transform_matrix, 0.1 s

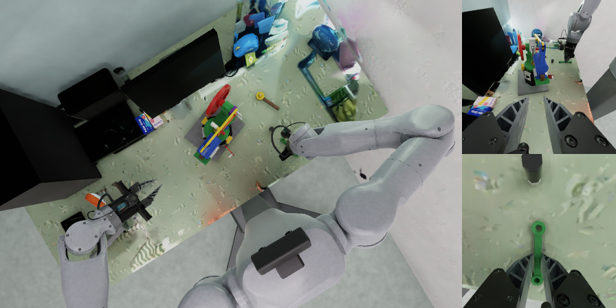R 195 -239 13, 0 0 -100, 22 -98 0, 9. L 313 232 248, 17 -80 -58, -98 -21 1, 22. Camera 247 5 1154, 4 -2 -100, -50 -87 0
right matrix: 0.975 0.220 0.003 0.195 0.220 -0.975 -0.004 -0.239 0.002 0.005 -1.000 0.013; gripper: 0.009
left matrix: 0.126 -0.978 0.169 0.313 -0.562 -0.210 -0.800 0.232 0.817 0.005 -0.576 0.248; gripper: 0.022

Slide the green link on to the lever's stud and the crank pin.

right matrix: 0.975 0.220 0.001 0.194 0.220 -0.975 -0.007 -0.240 -0.001 0.007 -1.000 0.037; gripper: 0.000
left matrix: 0.126 -0.977 0.169 0.313 -0.563 -0.211 -0.799 0.232 0.817 0.005 -0.577 0.248
